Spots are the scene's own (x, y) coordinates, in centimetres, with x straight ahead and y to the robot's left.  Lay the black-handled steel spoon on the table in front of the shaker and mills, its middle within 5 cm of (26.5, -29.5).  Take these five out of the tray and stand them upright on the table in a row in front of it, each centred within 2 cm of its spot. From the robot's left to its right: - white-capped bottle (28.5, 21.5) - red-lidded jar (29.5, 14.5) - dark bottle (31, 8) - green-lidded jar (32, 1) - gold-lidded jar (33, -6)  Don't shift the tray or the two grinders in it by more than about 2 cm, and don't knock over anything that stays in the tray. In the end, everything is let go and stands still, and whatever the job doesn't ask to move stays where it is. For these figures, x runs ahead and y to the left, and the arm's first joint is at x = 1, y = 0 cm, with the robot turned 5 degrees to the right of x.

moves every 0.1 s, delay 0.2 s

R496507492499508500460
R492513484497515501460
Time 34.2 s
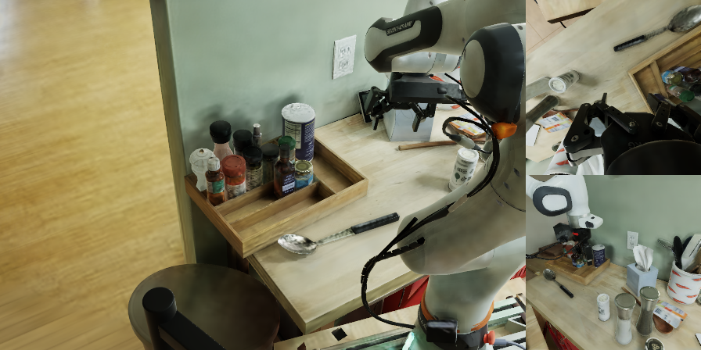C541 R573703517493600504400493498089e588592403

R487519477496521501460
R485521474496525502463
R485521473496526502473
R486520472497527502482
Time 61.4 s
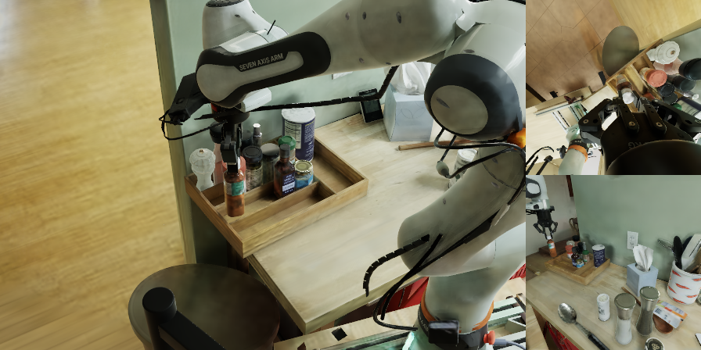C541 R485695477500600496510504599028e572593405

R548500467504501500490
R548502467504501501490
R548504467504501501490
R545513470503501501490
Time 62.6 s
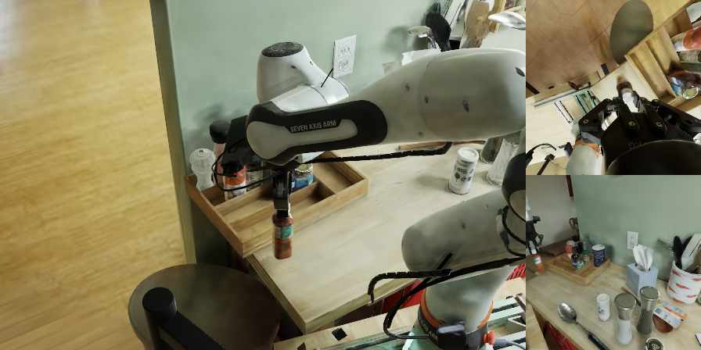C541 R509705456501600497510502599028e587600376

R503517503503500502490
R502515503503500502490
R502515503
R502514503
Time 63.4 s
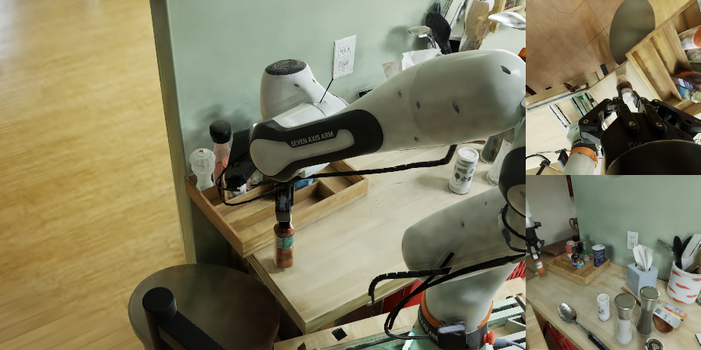C541 R510712456501600498510502600028e586599378

R503505503
R503504503
R503504503
R503503502
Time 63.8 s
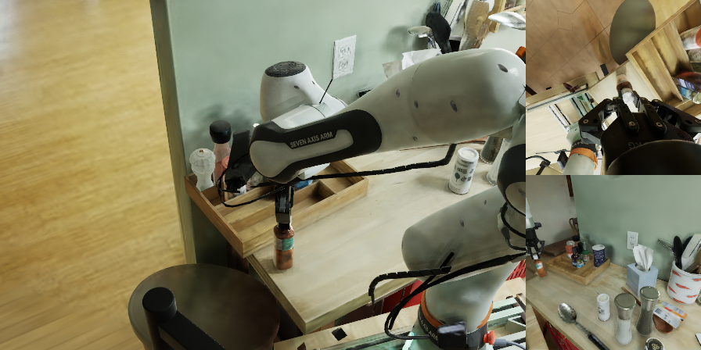C541 R510713456501600498510501600028e586599379

R503501502
R502499501
R501498501
R501497501
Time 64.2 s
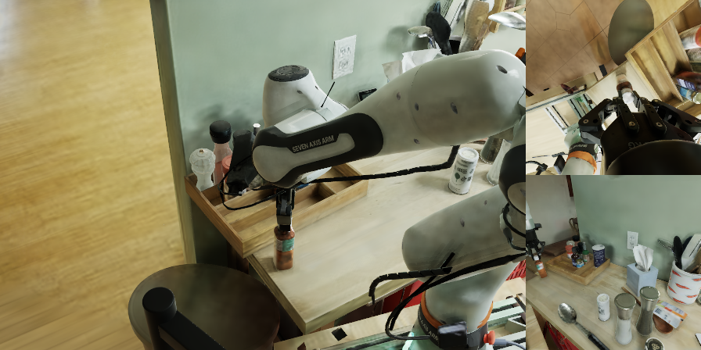C541 R510715456500600500510500600028e586599379

R501498500
hold
hold
hold
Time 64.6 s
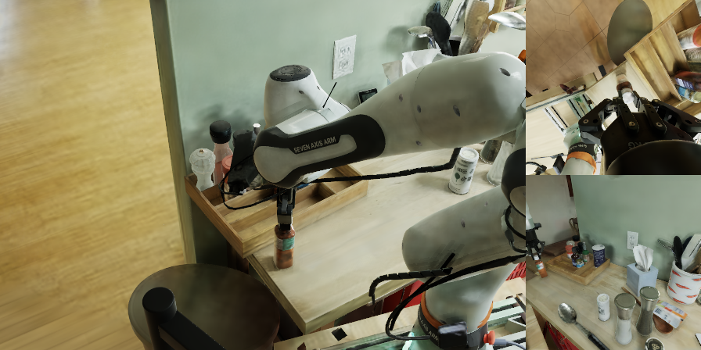C541 R510714456499600501510499599028e587599378

hold
hold
R500500500499500500539
R500500500499500500539
R500499500499500499539
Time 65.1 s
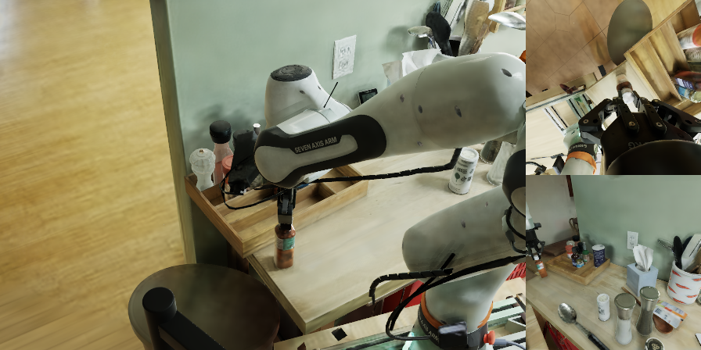C541 R511714456499600501510499599028e587599378

R499499499499500499530
R499485499499500499521
R499470499499500499512
R495465507499500501500
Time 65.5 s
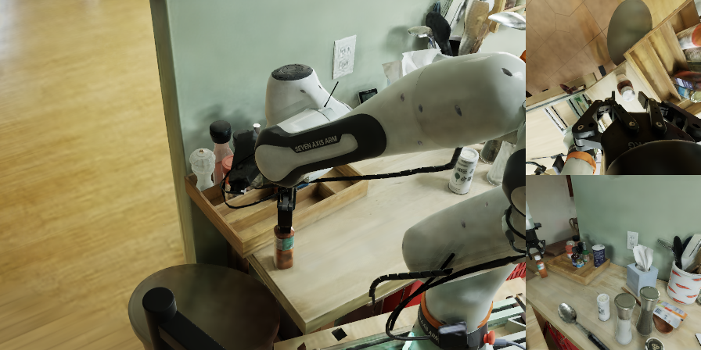C541 R511713457499600501510499599065e587599377

R492466516500499502500
R488480527501499503500
R485493535500499504500
R482503543500499504500
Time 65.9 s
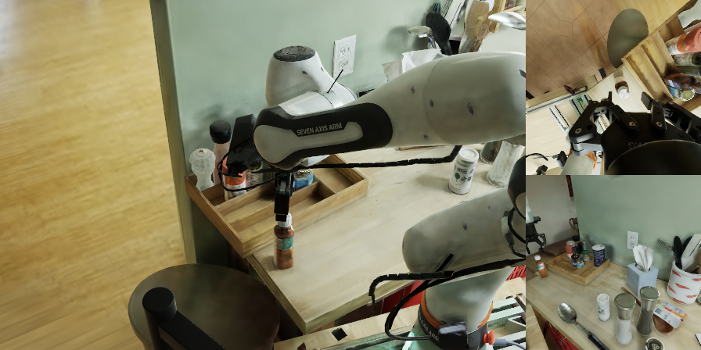C541 R508704459494600501510500600068e588599377

R478508549500499505500
R475511551499499506500
R474512552499498507500
R472512552499498507500
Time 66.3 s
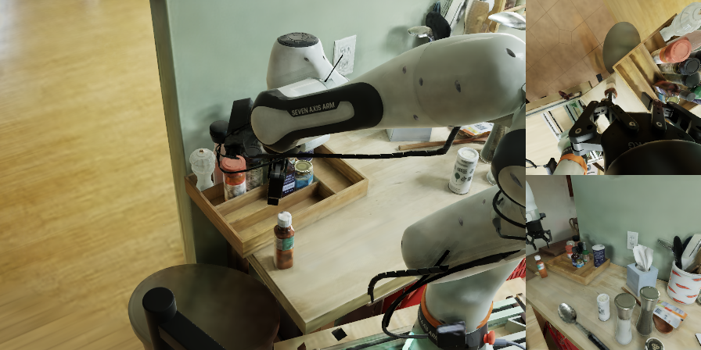C541 R504703468488599502509499600068e585597382

R471512551499498507500
R470512550499498507500
R470512550499499508500
R477510537498499506500
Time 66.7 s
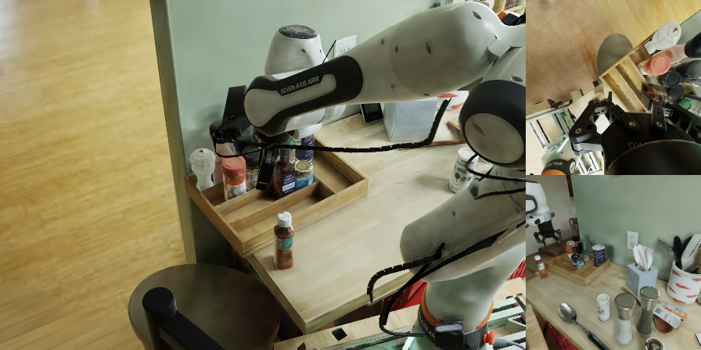C541 R496706483479598503507498600068e579594397

R478509535498499506500
R479508532499499506500
R479507532499499506500
R484507524499500504500
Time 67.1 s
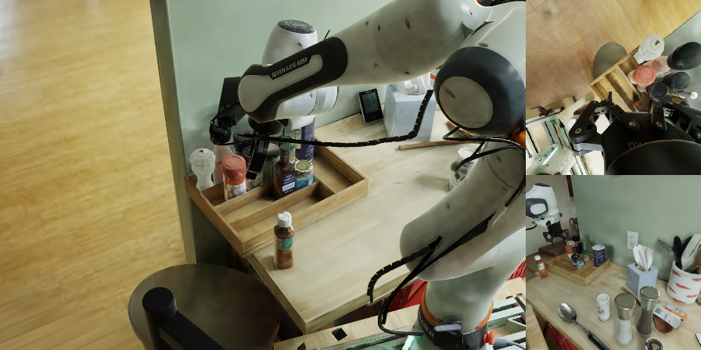C541 R491707493473596502506499600068e575593409

R486507522499500503500
R487507520499500503500
R488506520500500503500
R489506519500500503500
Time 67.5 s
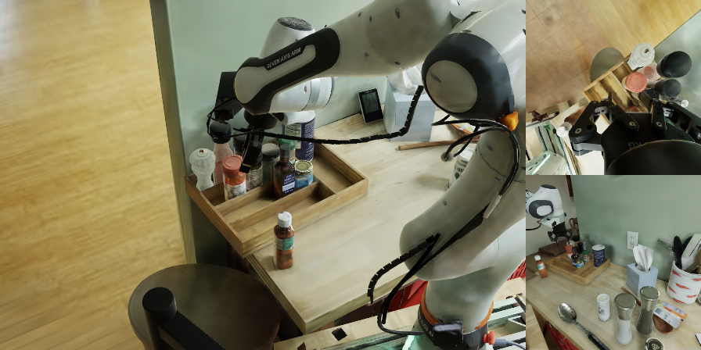C541 R488708498470595502505499600068e573593415

R490506517
R490506516499500503500
R490506516
R491506516
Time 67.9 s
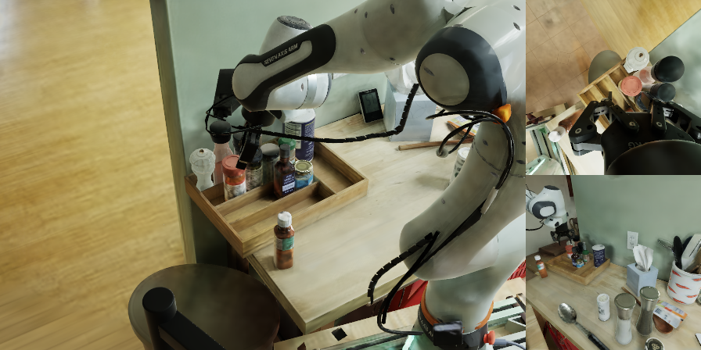C541 R486709501468595503505499600068e572593418

R492505514
R494505511
R495505509
R496505508
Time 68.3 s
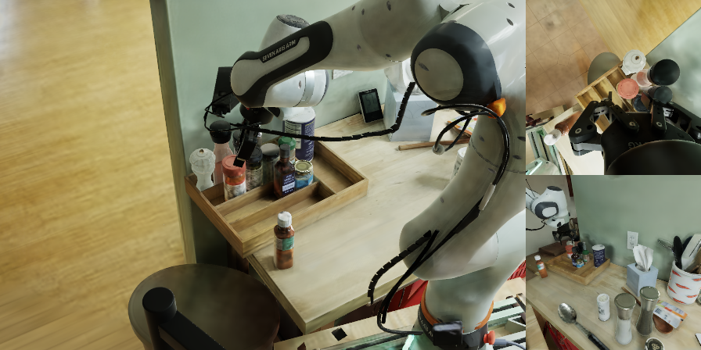C541 R485709503467594502505500600068e571594420

R496504507
R497504507
R497504506
R498504504
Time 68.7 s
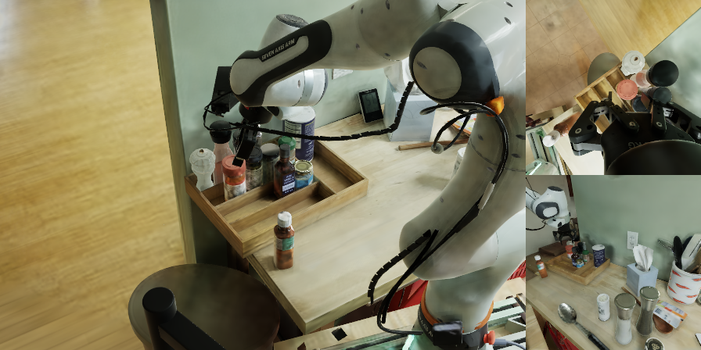C541 R484709504466594502505500600068e571594422

R498503502
hold
hold
hold
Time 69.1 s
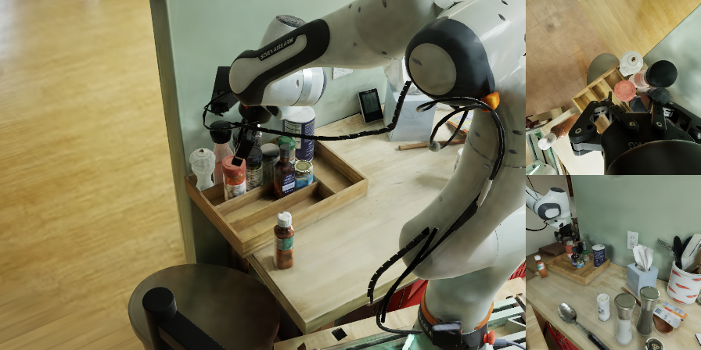C541 R483710505466594501506501600068e570594423

R501499499
R502499500
R502499500
R502499500
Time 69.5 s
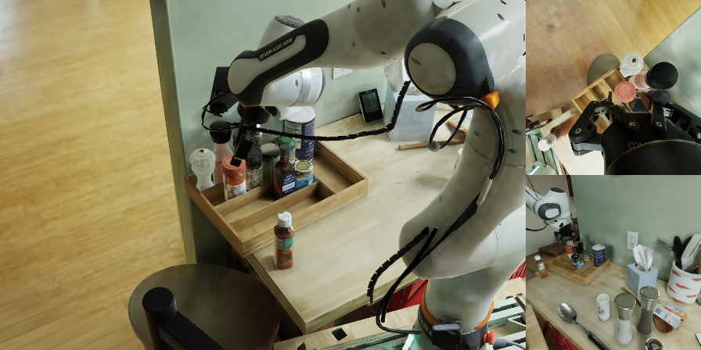C541 R483710505466594501505500600068e570594424

R502499500
R502499499
R501499499
R499505499
R497510499
R495516499
R494521499
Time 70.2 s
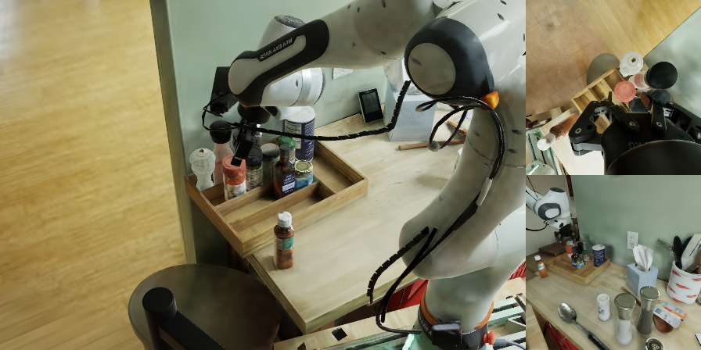C541 R483710506466594502505500600068e570594424

R494524499
R495524499
R496520499
R496517499
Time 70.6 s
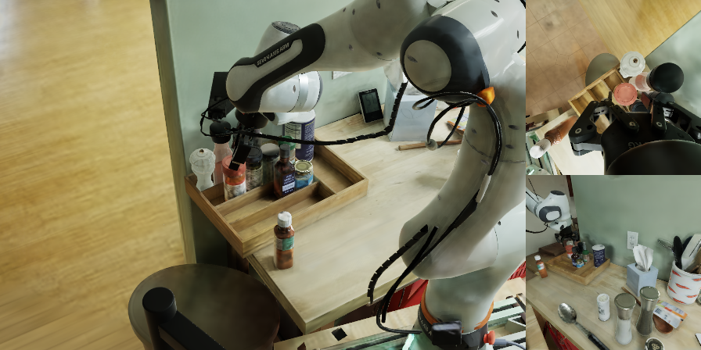C541 R481715506466594502504499600068e569595427

R497512498
R497509498
R498506498500501501460
R498505498500501501460
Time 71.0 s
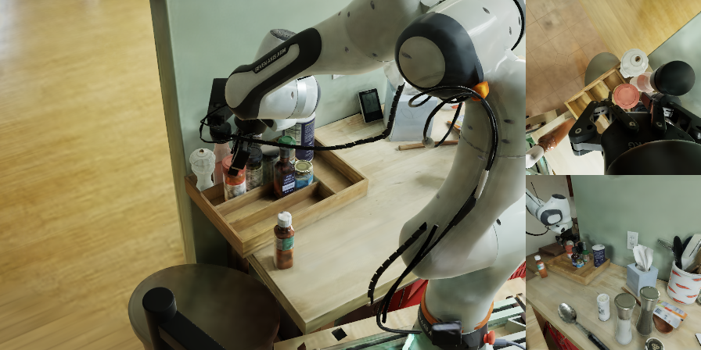C541 R481718506466594502504500600068e568596429

R499505497499501500460
R499505497499501500460
R499505497499501500460
R499504497499501500460
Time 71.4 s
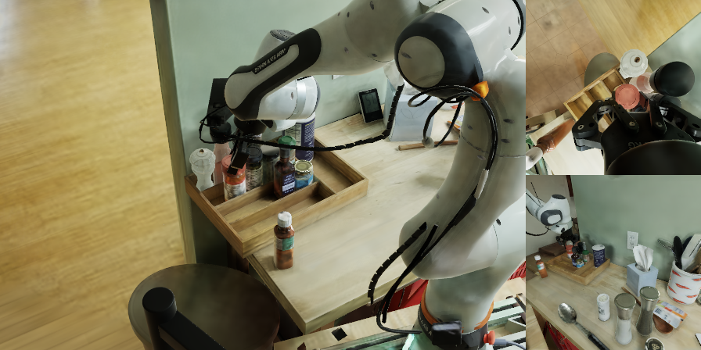C541 R481718506466594502504499600055e568596430

R499498497
R499492497
R499487497
R499481497
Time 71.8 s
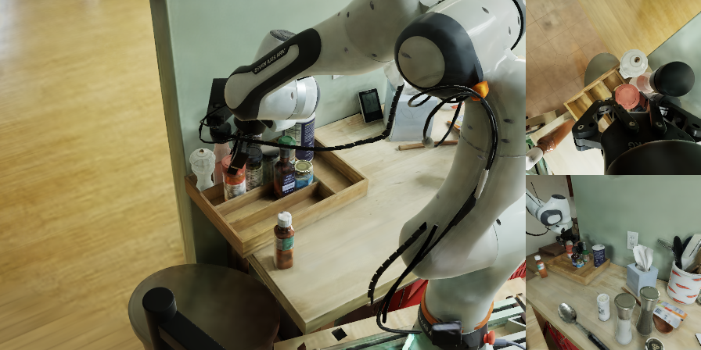C541 R481718506466594502505499600055e568596430

R499481497
R500482497
R500484496
R500486496
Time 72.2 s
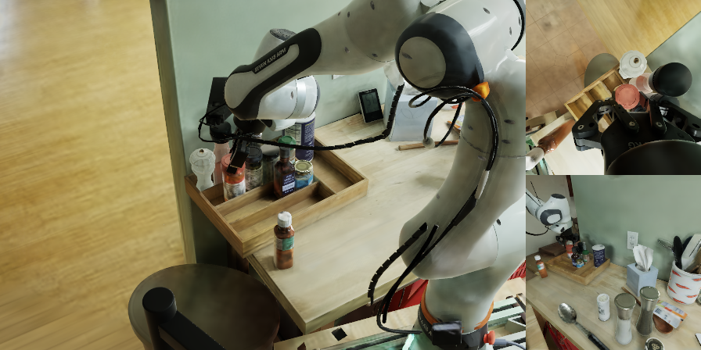C541 R480717506466594503505499600055e568596429

R501487496
R501488496
R500488498
R500491499
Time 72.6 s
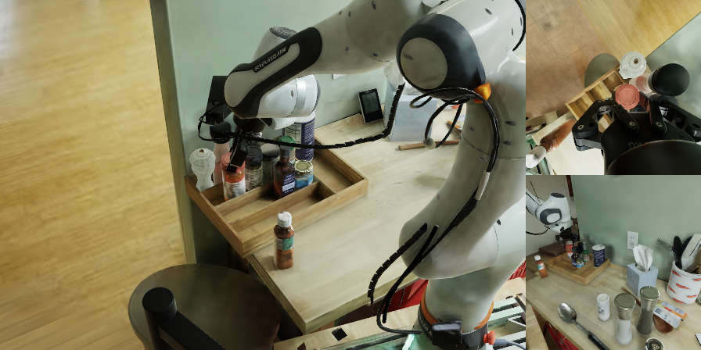C541 R480716506466594503505499600055e568596428

R500495501
hold
R500502501
R500503501
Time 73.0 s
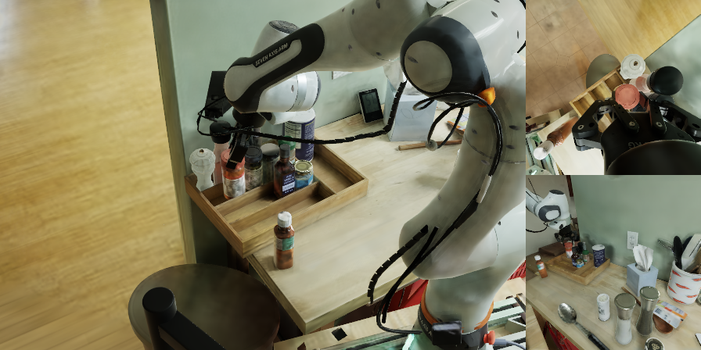C541 R480712505466594502505500600055e569595426

R499503500
R499503500
R498503500
R498503500
R498502500
R499502500
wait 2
